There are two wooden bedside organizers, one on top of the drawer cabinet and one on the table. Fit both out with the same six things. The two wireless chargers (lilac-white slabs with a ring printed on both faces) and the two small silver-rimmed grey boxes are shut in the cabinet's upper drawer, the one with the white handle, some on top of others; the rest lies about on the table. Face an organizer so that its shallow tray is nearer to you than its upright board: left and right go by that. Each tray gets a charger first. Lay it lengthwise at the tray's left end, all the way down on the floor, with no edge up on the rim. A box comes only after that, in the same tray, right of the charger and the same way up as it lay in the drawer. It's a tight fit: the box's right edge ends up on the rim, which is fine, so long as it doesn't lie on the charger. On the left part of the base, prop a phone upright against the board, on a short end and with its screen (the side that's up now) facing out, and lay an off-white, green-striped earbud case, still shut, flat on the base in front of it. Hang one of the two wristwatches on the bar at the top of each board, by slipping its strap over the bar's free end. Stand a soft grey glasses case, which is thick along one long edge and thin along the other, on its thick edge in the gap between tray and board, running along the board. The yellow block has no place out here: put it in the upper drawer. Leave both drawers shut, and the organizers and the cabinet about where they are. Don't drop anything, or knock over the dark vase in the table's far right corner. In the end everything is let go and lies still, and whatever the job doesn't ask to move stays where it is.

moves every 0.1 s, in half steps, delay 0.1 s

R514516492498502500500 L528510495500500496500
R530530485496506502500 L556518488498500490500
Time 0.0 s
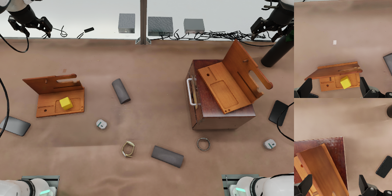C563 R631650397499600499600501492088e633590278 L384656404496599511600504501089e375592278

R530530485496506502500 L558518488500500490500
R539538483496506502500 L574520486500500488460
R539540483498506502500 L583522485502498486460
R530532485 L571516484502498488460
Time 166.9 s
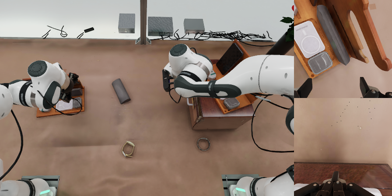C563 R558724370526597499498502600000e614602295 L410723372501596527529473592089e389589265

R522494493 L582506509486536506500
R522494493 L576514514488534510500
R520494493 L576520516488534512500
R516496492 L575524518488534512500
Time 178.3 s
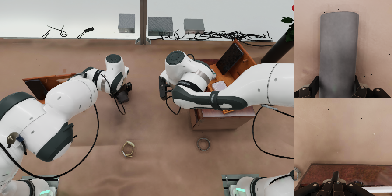C563 R553717356526597500497501600000e614595284 L468755380500600500589500545065e426625289

hold
hold
hold
R505514524500500500540
R513526544500500500540
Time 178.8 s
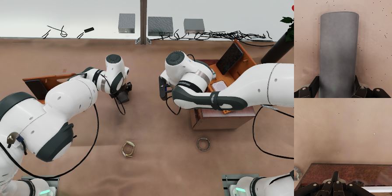C563 R553717355526597500497501600001e614595284 L468755380500600500589500545065e426625289

R516538565500500500540
R514546574500498500540
R504548570500498502540
R498546566498498502540
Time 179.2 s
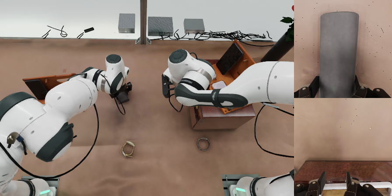C563 R557719361527596501498499600049e614596286 L468755380500600500589500545065e426625289

R494540558498498502532
R494534554498496502519
R491528544498496502506
R495524538
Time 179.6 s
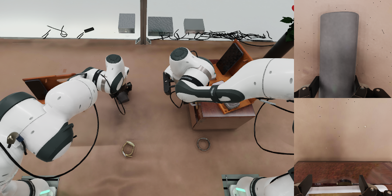C563 R559722366527596500498500600088e614599290 L468755380500600500589500545065e426625289

R499522534
R503520530
R503520528
R503520526
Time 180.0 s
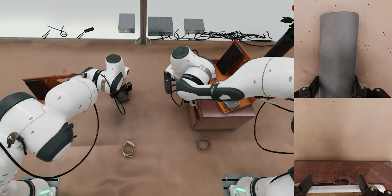C563 R560723367526596500498500600088e614599291 L468755380500600500589500545065e426625289

R505520522
R507520522
R509520520
R509520520
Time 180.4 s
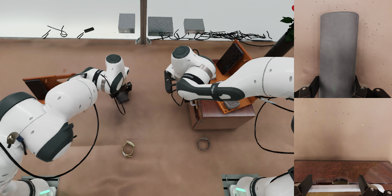C563 R560723368526597500497500600088e614599291 L468755380500600500589500545065e426625289

R507520518
R507520518
R505520518
R506520516
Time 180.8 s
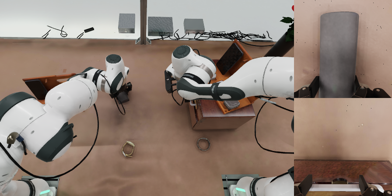C563 R560723368526597500497500600088e615599292 L468755380500600500589500545065e426625289

R506518516
R504516512
R504508510
R502502508
